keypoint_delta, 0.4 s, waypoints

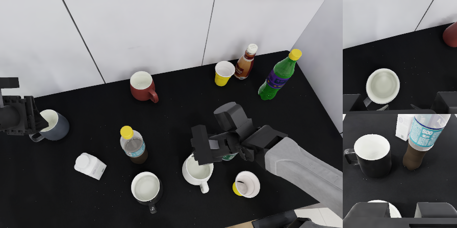R 70 660 176, -75 66 -4, -17 -13 98, 7. L -391 598 247, 17 80 58, 98 -15 -9, 36. Camera 749, 0 90 43, 100 0 0

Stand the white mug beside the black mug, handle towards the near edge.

R500506493500497493501500480 L499500500498500502507498502
